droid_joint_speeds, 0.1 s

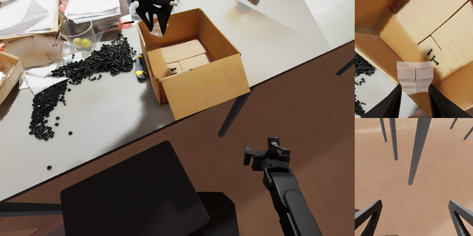R joints 22 9 -4 -95 -2 -1 18, 421 -292 -135, 82 -11 -56, -3 -99 14, 99. L joints 97 -14 -111 62 111 22 -74, 695 88 172, 2 0 -100, -37 -93 -1, 38. Torso joints 60. Base. Camera 218 24 455, 50 1 -87, 0 -100 -1

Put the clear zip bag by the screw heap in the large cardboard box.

[0.00, 0.00, 0.00, 0.00, 0.00, 0.00, 0.00, 0.01, -0.22, 0.28, 0.00, -0.31, 0.00, 0.00, 0.11, 0.65, 0.000, 0.000, 0.000, 0.00]
